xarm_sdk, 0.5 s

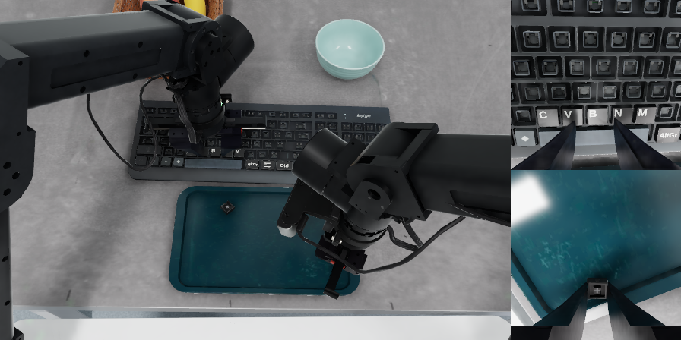R 167 -114 30, 3 5 -100, 90 -43 0, 15. L 330 70 30, 3 -5 -100, -3 -100 5, 27. Camera -33 5 623, 48 0 -87, -1 -100 0
right.set_servo_cartesian([166.8, -114.2, 30.2, 179.9, -3.2, 64.5])
right.set_gripper_position(141)
left.set_servo_cartesian([329.8, 69.9, 30.4, 177.2, -1.9, -1.7])
left.set_gripper_position(259)

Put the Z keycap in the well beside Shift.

right.set_servo_cartesian([167.3, -100.6, 74.0, 184.6, -25.6, 68.5])
right.set_gripper_position(72)
left.set_servo_cartesian([294.6, 64.8, 80.9, 154.3, -1.9, -1.3])
left.set_gripper_position(274)
